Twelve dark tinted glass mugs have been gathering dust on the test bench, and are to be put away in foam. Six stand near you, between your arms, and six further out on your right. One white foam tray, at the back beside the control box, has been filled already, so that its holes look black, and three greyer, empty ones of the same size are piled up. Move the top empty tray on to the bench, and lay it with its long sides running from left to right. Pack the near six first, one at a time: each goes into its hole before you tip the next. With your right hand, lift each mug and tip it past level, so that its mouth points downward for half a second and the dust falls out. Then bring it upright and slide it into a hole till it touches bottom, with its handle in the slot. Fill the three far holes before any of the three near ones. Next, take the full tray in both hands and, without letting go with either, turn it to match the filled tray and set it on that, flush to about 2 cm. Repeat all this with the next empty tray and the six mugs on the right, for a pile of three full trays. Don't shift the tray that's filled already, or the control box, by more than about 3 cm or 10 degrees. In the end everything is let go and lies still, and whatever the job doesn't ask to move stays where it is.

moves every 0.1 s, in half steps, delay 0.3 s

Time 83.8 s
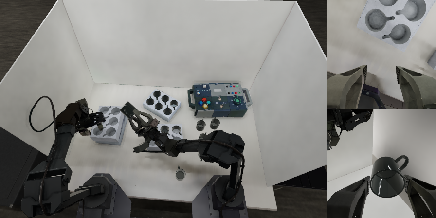C559 R465661345433442546559420485050 L415702340501600501408502461046

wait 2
R502508504495500497490
R503516507490500493490
R514554519466498479490
R527590528441496466490
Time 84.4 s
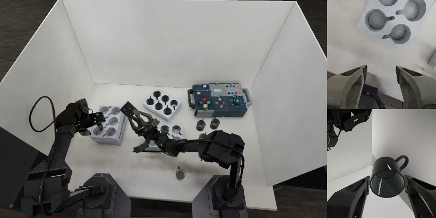C559 R465661345433442546559421486050 L415702340501600501408502461046

R556628531419500456490
R580654529404506448490
R607668513397516448490
R629674499394522449490
